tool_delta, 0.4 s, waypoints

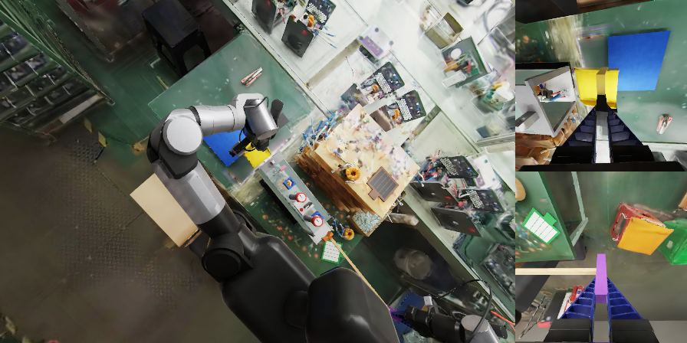R 717 819 -521, -22 96 -18, 64 0 -77, 18. L 122 850 206, 5 100 -8, -63 9 77, 18. Camera 1058, 15 98 10, 99 -16 0

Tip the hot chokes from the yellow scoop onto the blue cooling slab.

R500500500500500500482 L500492501500500500482
